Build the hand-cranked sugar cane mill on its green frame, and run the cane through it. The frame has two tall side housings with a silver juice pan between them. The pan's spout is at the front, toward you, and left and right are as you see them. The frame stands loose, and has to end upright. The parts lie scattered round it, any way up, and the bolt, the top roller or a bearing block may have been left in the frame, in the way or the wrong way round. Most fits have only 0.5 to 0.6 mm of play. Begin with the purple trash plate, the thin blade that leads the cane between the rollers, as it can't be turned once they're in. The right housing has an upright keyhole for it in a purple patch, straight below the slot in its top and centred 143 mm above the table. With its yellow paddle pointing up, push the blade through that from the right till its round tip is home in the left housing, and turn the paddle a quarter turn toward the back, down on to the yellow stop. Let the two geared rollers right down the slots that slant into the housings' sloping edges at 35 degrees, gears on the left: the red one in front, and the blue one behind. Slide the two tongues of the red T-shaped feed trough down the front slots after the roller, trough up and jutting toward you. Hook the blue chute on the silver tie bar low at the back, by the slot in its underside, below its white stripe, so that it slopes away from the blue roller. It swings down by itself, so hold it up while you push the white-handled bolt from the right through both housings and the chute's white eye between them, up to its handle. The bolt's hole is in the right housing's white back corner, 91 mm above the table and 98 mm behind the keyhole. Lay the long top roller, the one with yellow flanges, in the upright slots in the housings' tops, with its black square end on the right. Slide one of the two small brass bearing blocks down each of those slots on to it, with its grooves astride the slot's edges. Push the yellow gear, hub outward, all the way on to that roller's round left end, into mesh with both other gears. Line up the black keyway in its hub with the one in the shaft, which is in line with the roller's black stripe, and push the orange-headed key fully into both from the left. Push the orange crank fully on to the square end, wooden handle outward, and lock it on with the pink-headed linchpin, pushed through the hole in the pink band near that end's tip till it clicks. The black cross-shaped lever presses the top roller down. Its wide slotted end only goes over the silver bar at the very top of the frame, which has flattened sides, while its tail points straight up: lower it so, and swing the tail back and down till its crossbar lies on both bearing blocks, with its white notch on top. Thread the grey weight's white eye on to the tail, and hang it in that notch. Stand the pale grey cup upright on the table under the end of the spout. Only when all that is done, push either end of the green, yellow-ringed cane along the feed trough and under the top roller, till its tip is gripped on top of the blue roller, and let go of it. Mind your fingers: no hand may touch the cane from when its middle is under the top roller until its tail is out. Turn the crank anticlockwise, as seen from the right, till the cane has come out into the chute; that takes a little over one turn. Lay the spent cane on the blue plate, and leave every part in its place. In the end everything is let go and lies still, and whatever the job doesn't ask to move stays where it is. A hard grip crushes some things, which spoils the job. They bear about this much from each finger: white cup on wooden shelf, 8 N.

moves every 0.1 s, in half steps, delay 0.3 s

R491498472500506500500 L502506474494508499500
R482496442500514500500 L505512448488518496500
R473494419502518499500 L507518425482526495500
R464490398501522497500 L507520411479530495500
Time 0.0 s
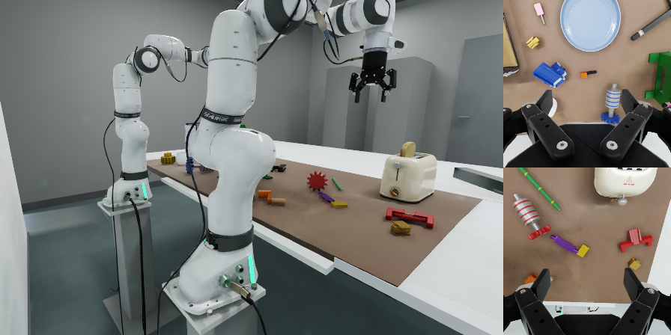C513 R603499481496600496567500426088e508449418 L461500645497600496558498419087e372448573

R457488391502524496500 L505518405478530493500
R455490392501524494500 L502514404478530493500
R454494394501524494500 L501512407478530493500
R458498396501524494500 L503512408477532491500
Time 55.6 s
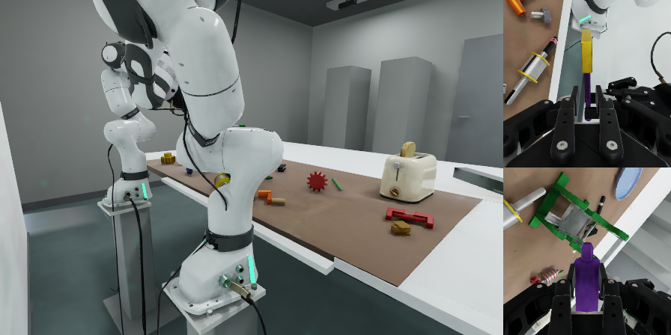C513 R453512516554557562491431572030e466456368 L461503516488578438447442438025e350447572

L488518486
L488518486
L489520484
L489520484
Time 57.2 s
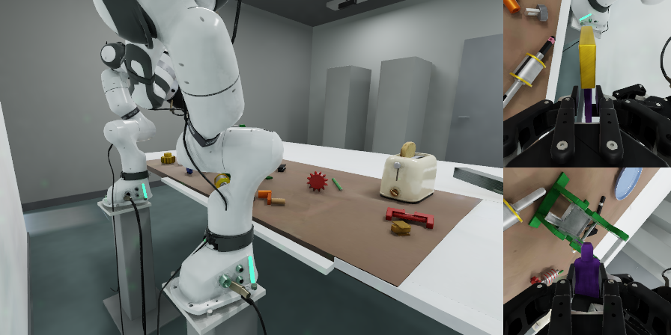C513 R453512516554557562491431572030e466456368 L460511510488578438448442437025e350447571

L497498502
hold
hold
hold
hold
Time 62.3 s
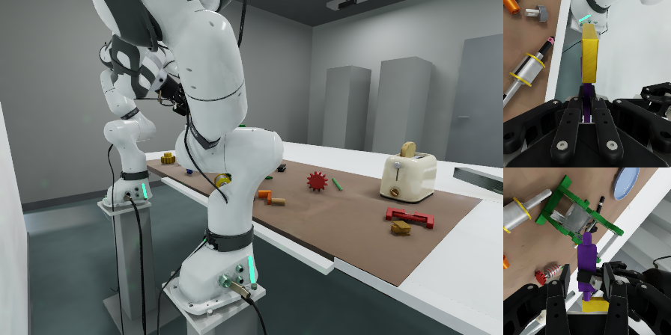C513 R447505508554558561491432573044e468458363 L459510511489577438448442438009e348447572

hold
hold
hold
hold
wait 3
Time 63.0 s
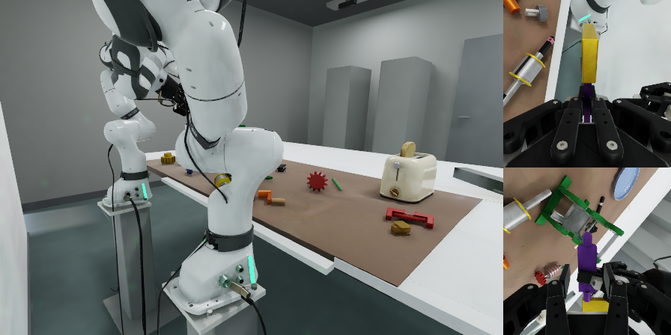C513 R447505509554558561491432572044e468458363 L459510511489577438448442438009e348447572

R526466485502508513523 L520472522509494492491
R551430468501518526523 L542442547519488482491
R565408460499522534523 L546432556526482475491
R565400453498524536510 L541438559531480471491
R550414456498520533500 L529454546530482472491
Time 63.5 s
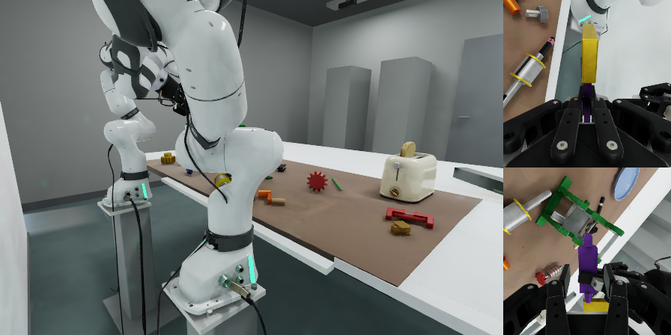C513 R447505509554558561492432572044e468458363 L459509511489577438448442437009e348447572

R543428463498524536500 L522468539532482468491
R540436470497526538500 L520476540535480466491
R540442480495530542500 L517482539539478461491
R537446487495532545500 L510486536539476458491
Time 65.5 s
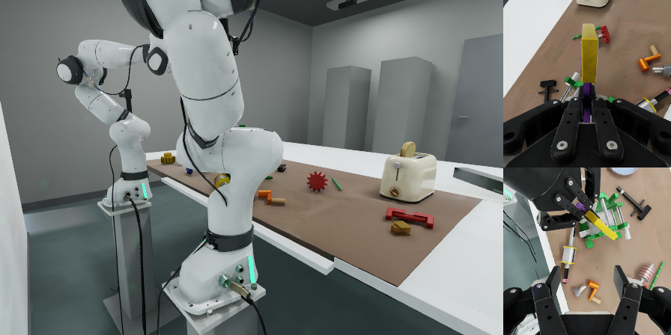C513 R473466505500591541592483536067e475454367 L470489529572569506474535410009e311460557

R512490531489532551500 L498494508509500492491
R513490533489532551500 L497496507505500494491
R514488534489532551500 L497498502
R515488536492530552500
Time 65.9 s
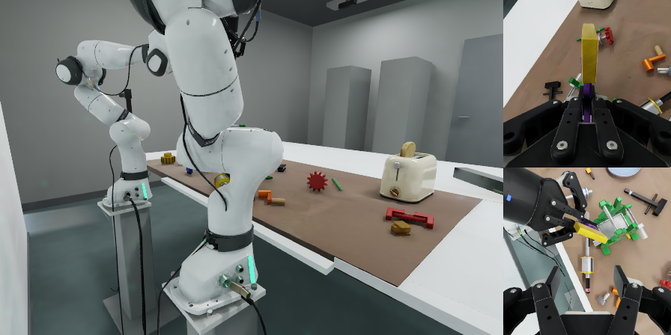C513 R475463508484589543597507522067e477452370 L471488530574567508475539411009e310461556

R509496542492528549500
R506504544492526544500
R499524542491520533500
R493536536490512521500
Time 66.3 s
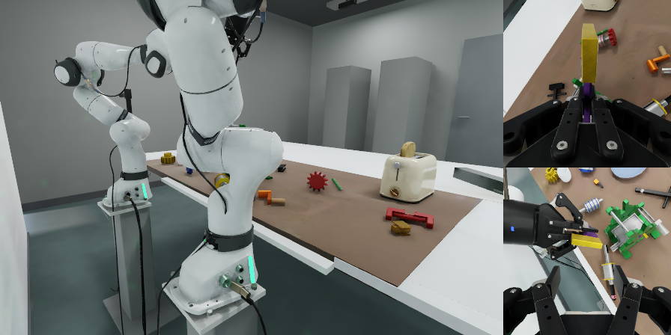C513 R477459511469583546595531509067e478451372 L470488531575565510476541412009e308462556

R489542530489508512500
R487542523490506510500
R484538523488504508500
R481538522490504507500
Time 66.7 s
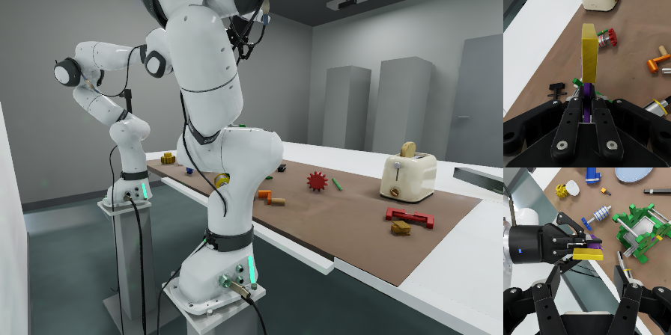C513 R477459515462578550590543502067e479451373 L470488531575565510476541412009e308462556

R481538522490504507500
R483536521490504507500
R486532519490504507500
R489528515490502507500
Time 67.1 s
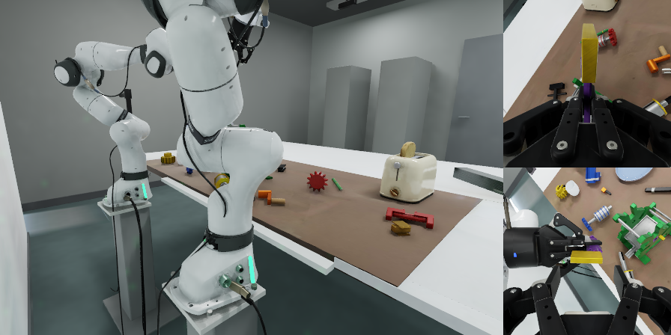C513 R477461517461577550589545501067e479450374 L470488531575565510476541412009e308462556

R489524515490502507500
R490522514490502507500
R490522514490502507500
R490522514489502505500
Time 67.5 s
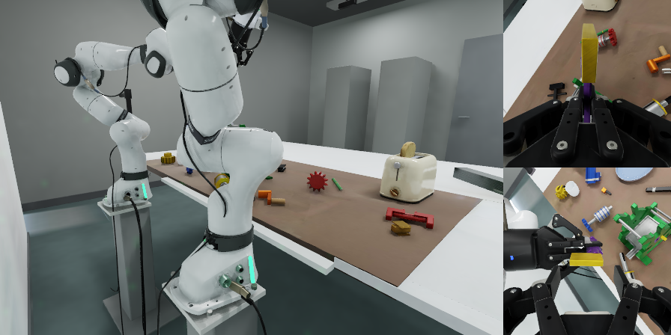C513 R476463518461577550589545500067e479450374 L470488531575565510476541412009e308462556

R491520511491502504500
R491514508492500503500
R493504505
R497496499
R501490497
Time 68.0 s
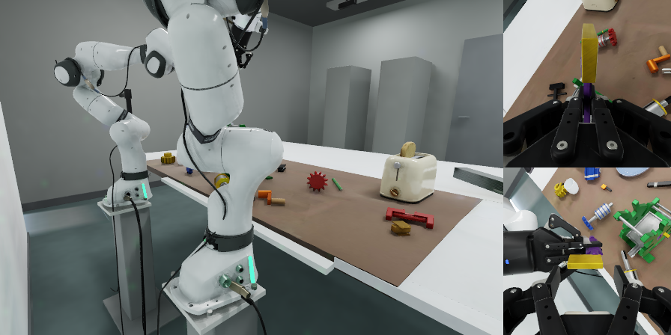C513 R475466519460578548588547498067e479450375 L470488531575565510476541412009e308462556

R502490496
R502494496
R502498496
R502502496
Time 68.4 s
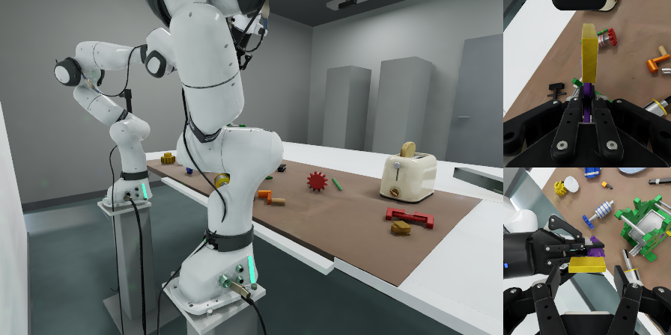C513 R474467520459578547588548497067e480449376 L470488531575565510476541412009e309461556

R503502498
R504502499
R504502499
R504502499
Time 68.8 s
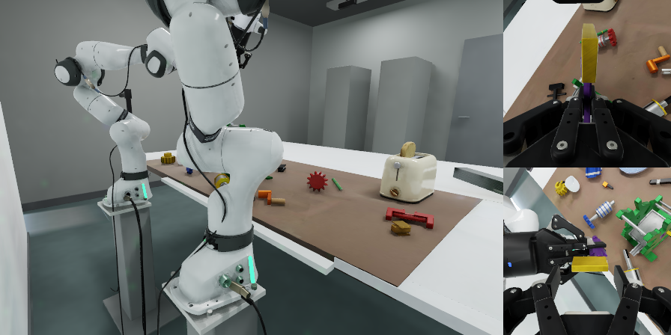C513 R474466520459578547588548498067e480449376 L471488531575565510476541412009e309461556

R504502499
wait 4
R495516506502502499500
R490526514503504498500
R489528515503504498500
R485532517503504498500
R484532519504504499500
R485528517504504499500
R486522515504504499500
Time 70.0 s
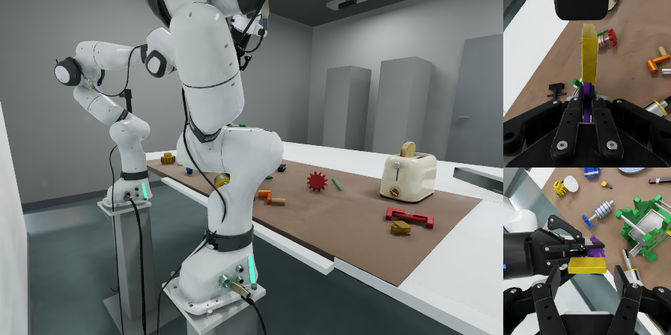C513 R474467520459578547588548497067e480449376 L471488531575565510476541412009e309461556

R485518513
R485518513
R485518513
R484520516
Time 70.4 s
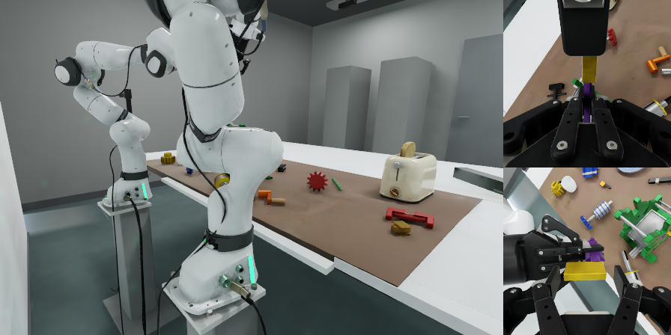C513 R473471522460579547588547496067e479449377 L471488531575565510476541412009e309461556

R485518513
R486512512
R487508509
R488504508
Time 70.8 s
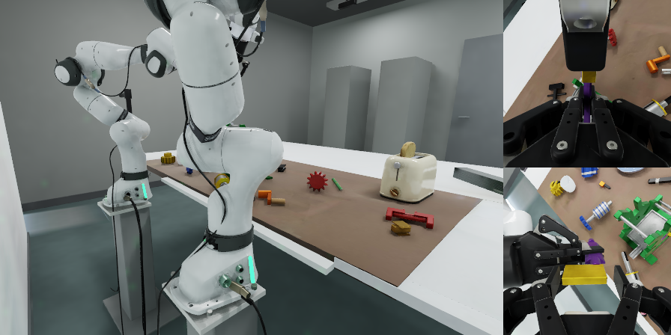C513 R472473523461579547589546496067e479449377 L471488531575565510476541412009e309461556

R487504506
R489504505
R489504505
R491502501
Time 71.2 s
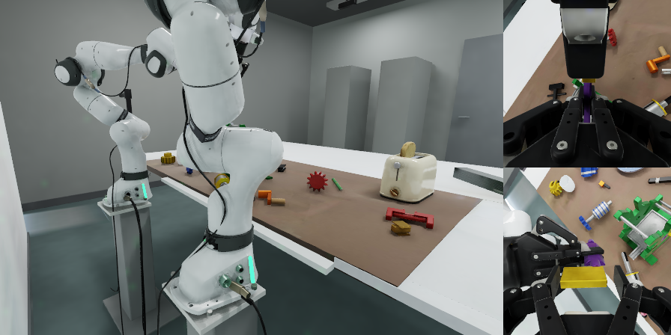C513 R472474524461579547589546496067e479449377 L471488531575565510476541412009e309461556

R496500498
R499498496
R501496494
R501496494
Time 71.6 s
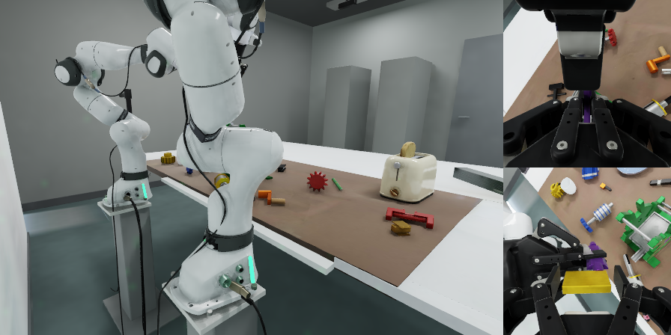C513 R471475525461578549588546496067e479449377 L471488531575565510476541412009e309461556

R501496494
R501498494
R501498494
R502500496
hold
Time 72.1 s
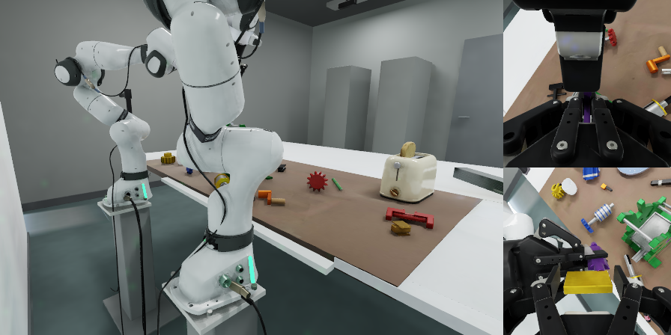C513 R470475525461578549588547496067e479449377 L471488531575565510476541412009e309461556

hold
hold
R503502501500500500460
R503500501500500500460
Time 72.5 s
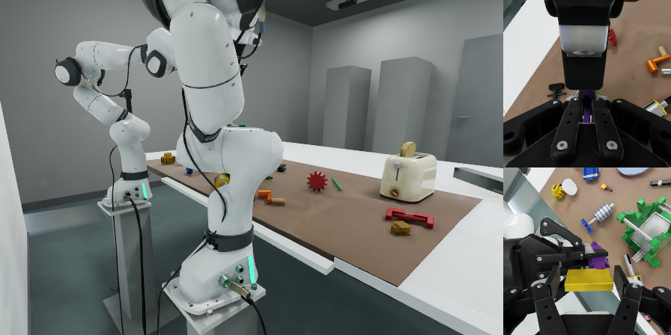C513 R470474525461578549588547496067e479449376 L471488531575565510476541412009e309461556

R503500501500500500460
R503500501500500500460
R501500502500500500460
R501500502500500500460
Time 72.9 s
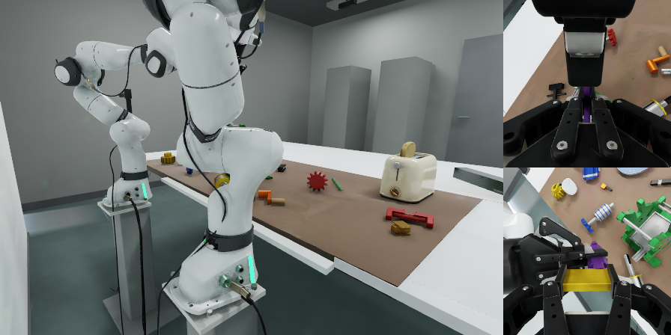C513 R470474524461578549588547496051e479449376 L471488531575565510476541412009e309461556

hold
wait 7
L498500501500500500514
L498500501500500500514
L498500501500500500514
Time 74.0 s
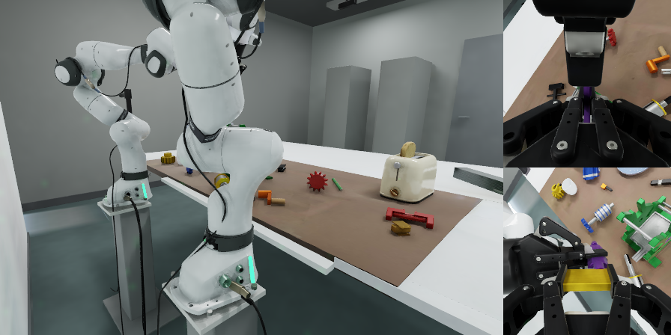C513 R470474524461578549588547496051e479449376 L471488531575565510476541412009e309461556

hold
hold
hold
hold
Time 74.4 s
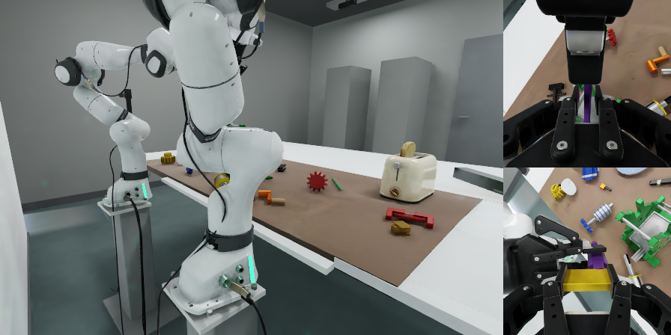C513 R471475524461578549588547496051e479449376 L471488531575565510476541412023e309461556

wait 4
L480486499
L461470496
L445454494
L436442491
L451452492
L472470495
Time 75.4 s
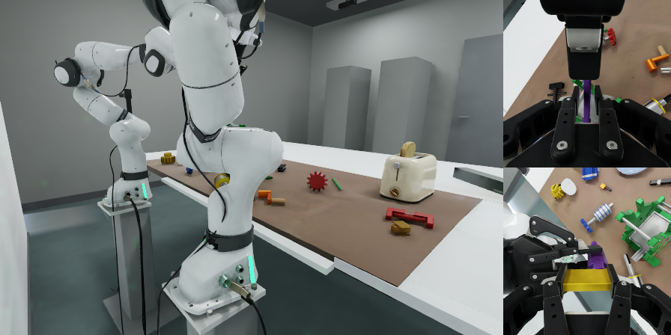C513 R471475524461578549588547496051e479449376 L468486531575566510476541412023e307463557

L492488496
L504500495
L505502494
L507502493
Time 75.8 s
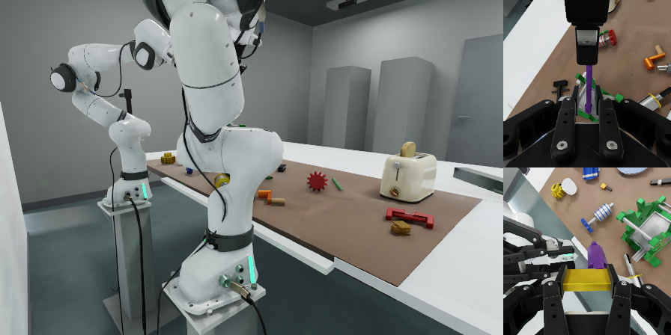C513 R470475524461578549588547496051e479449376 L460480531576564511477542412023e301467559

L507502493
L508502494
L507500495
L508500497
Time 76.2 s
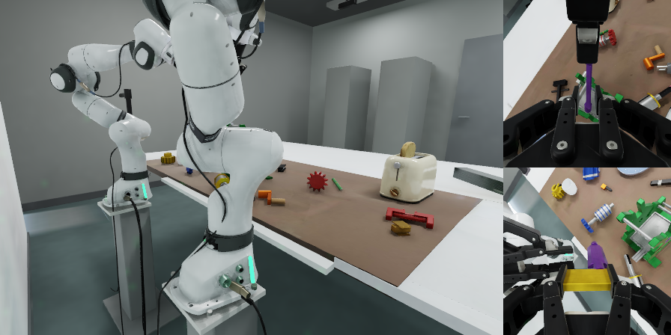C513 R470474524461578549588547496051e479449376 L460480530576565510477541412023e301468559

L508498497
L506498498
L506498501
hold
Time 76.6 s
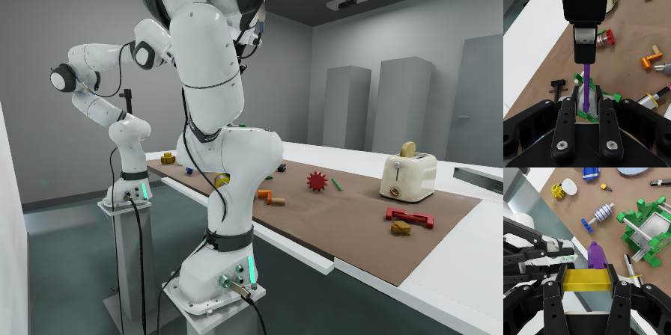C513 R470474524461578549588547496051e479449376 L460480530575565509476541412023e301467559

hold
L498498504
L498498504
L498498504
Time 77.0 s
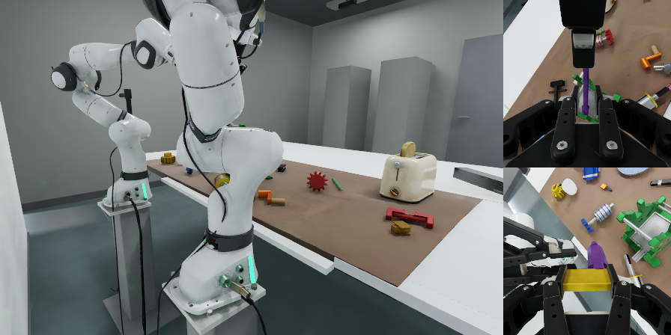C513 R470474524461578549588547496051e479449376 L461480529575566509475540412023e302466559

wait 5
R518524495493498507490 L493494525495492503517
R536546490485496517490 L487490548491482508517
R553566485480496524490 L482484568486476512515
R564578483479496529490 L484484572484472511500
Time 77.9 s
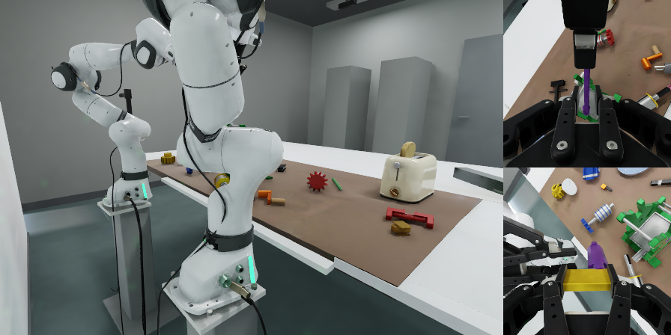C513 R470475525461578549588547496051e479449377 L461480530575566509476540412023e302466558

R562584481479496534490 L487490570481470511500
R556582479481496535490 L490496563481470511500
R553580475483498536490 L495506557479466512500
R552578477486498536490 L502510552479466512500
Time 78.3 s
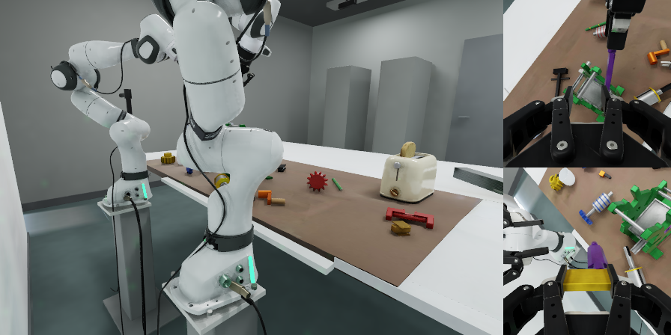C513 R478483524452577542583555493051e482448381 L460478539569571513482535408039e303466557

R551576475489500537490 L510514549479466512500
R550576473493502539490 L517520546480466514500
R551576475496504539490 L523526545480464514500
R548572474496506539490 L527528540480464514500
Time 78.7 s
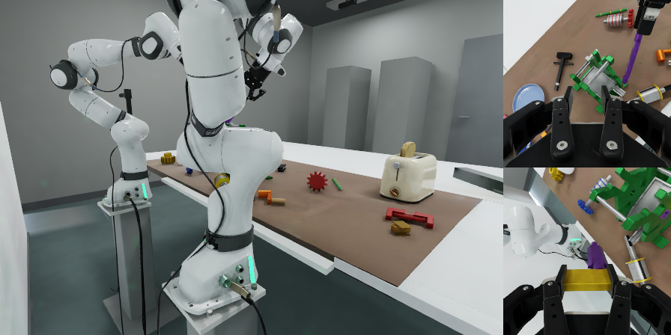C513 R487494522439571536573568489051e486446386 L457478548562576516493526404039e304466554

R548572474498508540490 L530534537480464514500
R548572474501510540490 L532538536480462514500
R543568475503510537490 L533538533482464512500
R543570475506512537490 L536544531482462512500
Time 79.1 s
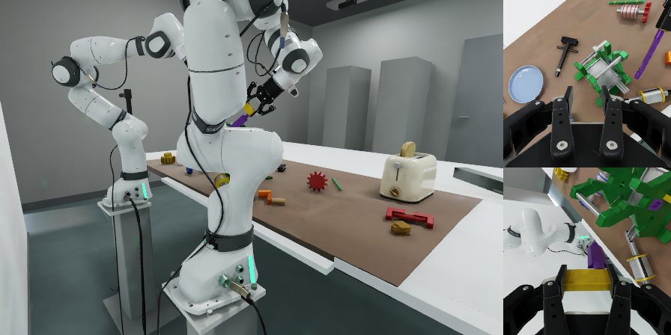C513 R496505521428560536559579486051e490445392 L459482556555582519507518402039e308463551

R545568477507514539490 L538548527482462512500
R540560477508514536490 L539546522484464511500
R542564476509516535490 L542554519482462512500
R543564478512520535490 L547560519483460514500
